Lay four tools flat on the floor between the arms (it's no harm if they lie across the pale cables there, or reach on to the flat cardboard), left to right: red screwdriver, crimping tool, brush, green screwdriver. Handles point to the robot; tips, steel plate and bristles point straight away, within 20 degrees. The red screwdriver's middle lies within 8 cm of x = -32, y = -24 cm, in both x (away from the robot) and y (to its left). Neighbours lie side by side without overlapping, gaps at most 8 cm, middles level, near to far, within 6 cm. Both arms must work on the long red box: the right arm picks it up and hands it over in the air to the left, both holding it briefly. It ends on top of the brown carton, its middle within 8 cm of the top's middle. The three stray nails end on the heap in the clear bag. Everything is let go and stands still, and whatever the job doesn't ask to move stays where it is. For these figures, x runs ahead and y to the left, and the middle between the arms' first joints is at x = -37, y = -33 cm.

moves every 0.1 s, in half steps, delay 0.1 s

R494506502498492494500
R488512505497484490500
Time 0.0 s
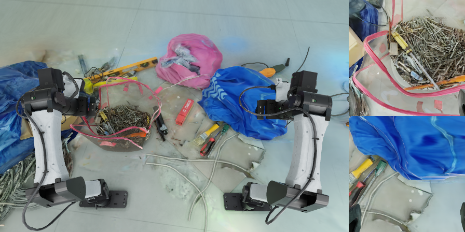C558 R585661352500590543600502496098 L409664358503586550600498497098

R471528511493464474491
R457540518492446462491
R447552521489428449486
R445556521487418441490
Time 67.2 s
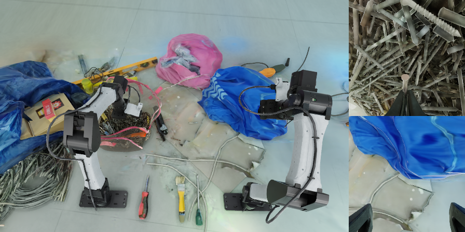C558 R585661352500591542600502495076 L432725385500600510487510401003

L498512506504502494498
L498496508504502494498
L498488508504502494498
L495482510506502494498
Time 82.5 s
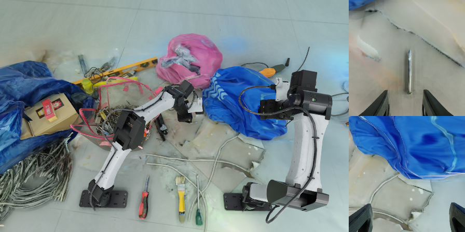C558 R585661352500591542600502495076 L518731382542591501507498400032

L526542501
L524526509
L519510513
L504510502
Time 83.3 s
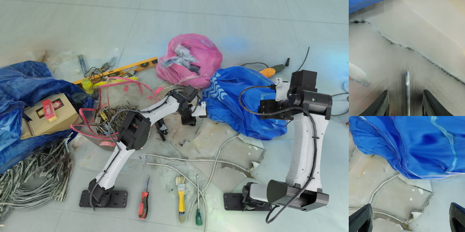C558 R585661352500591542600502495076 L522737382543590501505498400032

L488510493
L488510493
L488510493
L488510493
L488510493
L488510493498500506468
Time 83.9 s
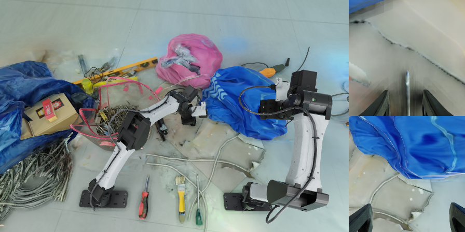C558 R585661352500591542600502495076 L522737382543590501505498400032

L488510491498500506468
L488510491498500506489
L488510493
L490508493
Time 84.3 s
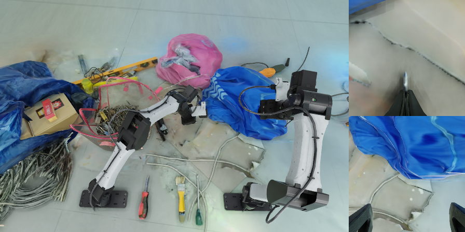C558 R585661352500591542600502495076 L522737382543590501505499400003

L490508493
L490508493
L490508493
L490508495
L490508495
L490508495
L490508495
L492508496
L490508495
L492492496
L492476496
L482432491
L480388493502502504498
L455348486510504503497
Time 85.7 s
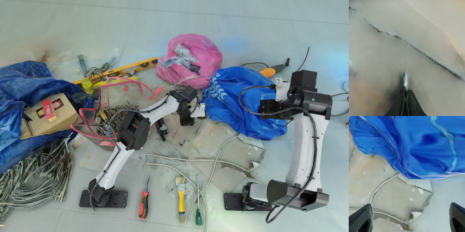C558 R585661352500591542600502495076 L518737377537593494506491401003

L439314489520508495497
L407306479522512495497
L383322474522514497497
L359360483522514499497
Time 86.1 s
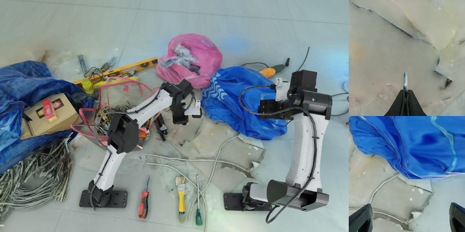C558 R585661352500591542600502495076 L507716369532594492502491400003

L347386486522514503497
L336412499524514503497
L331426513528514503497
L328456537530514504497
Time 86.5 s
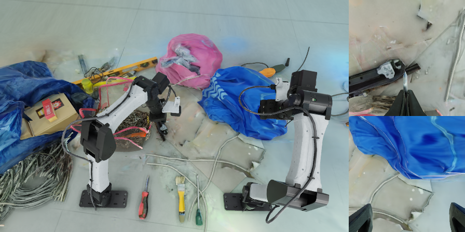C558 R585661352500591542600502495076 L481702365529596495499495400003

L331480555532512506497
L340510574532512506498
L349526588534512506497
L359540593534510504497
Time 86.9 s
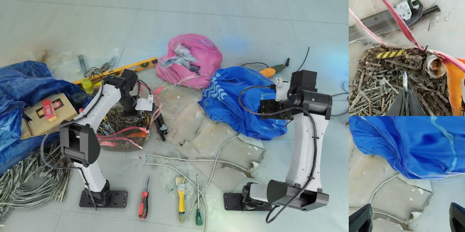C558 R585661352500591542600502495076 L453704373526597504500504400003

L367550593532510506498
L385566584526508505497
L404582573520508505497
L437576547514508503498
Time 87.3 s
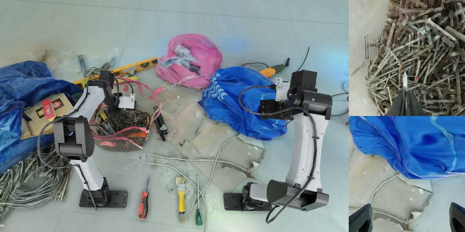C558 R585661352500591542600502495076 L432716388524595519500520402003

L464562528510508501497
L485536517508506500498
L491520516508504498497
L491502516508502498497
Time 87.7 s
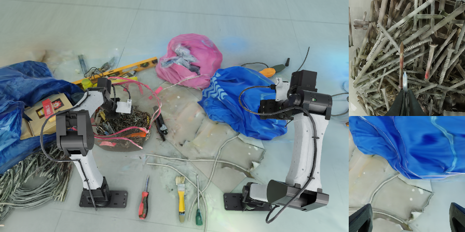C558 R585661352500591542600502495076 L427728391523595520497522402003

L491492516508502498497
L491488518508500498498
L491486520508500498497
L491486518508500498498
L491486518508500498498
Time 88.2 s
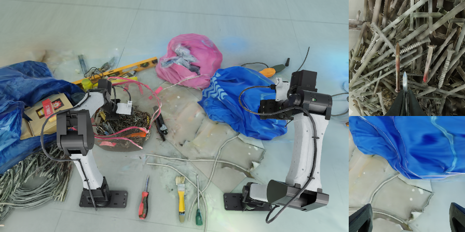C558 R585661352500591542600502495076 L427730391523595520497522402003

L493486516506500498498
L495488514
L499488514
L499488512
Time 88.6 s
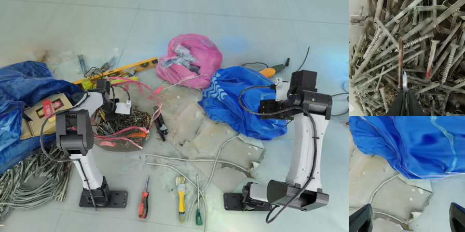C558 R585661352500591542600502495076 L426729391523595522497523403003

L499490510
L500496506
hold
hold
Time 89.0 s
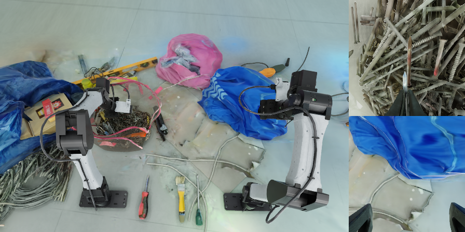C558 R585661352500591542600502495076 L426728393524594523497525403003

hold
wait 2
R486508505498498502500 L500500498500500500517
R472516509496494504500 L500500498500500500517
R437538521487490509487 L500500498500500500512
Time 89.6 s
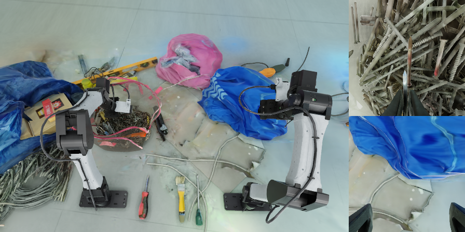C558 R585661352500591542600502496076 L426728393524594523497525403013

R404560533479486515487
R376582542473484521481 L500484498
R364590543469486524487 L500468498
R354590540469486526481 L496422494500490498500
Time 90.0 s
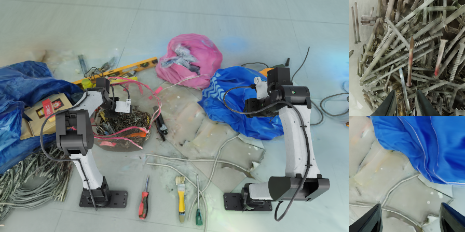C558 R569669358489594533599508508055 L426728393524594523497524403019

R346588540468486528486 L493384490502482496500
R342588538470486530481 L477348471504450492500
R340588534470486532487 L466328456509420488500
R338588530470486532481 L459336440507398484500
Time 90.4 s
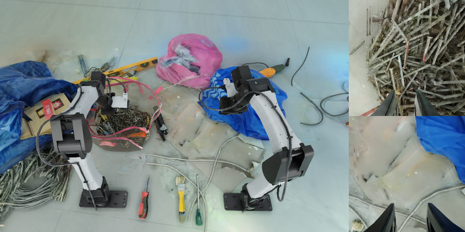C558 R545684367475595518596522517029 L424713388523595521509520402019

R336584527470484532487 L457352434505388482500
R334578529474484533487 L456372428503384478500
R332568533478484535492 L454380425503382476500
R332564529480484535500 L454382425507380472500
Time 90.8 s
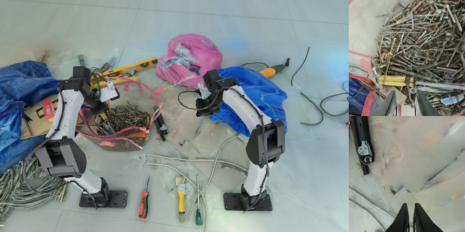C558 R517703375460592500589539523003 L418688374517593534564516424019

R330564525482484535500 L454384425512380471500
R341564518484486531500 L458394430512388469500
R351562508485488527500 L459404434512396469500
R386552498489494519500 L469430450509418474500
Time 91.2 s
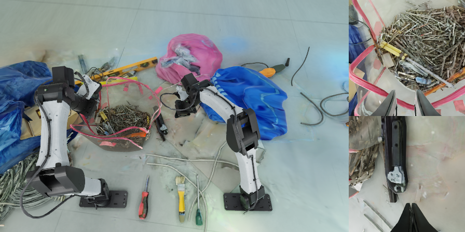C558 R496715380449586492581551527002 L413672364510589544593507464019

R414544494491496514500 L476452463509438482500
R444528489492500508500 L485474477505462490500
R458520492494500506500 L489484483502476496500
R470510494496500506500 L491490487502486500500
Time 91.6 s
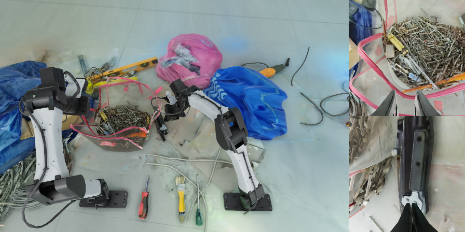C558 R484723380445583488578556528002 L411666360507587550600497491019

R476504495 L491490487502490502500
R480500495 L491492487502492504500
R480500493 L491492487502494504500
R480500493 L493492490502494504500
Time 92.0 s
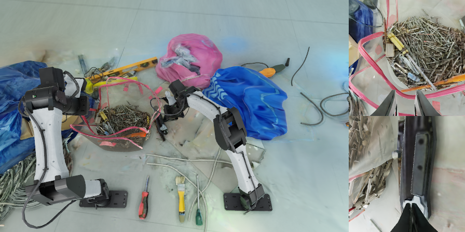C558 R483724381444582488578557527002 L411665359506587550600496494019

R480500493 L494494494
R484500493 L498498498
R488500495
R494498500
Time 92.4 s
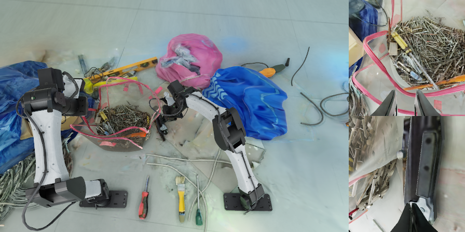C558 R481724380443581487577558527002 L410664358503586550600498497019

R498500502
hold
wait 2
R494506498502500502500
R488512495504500506500
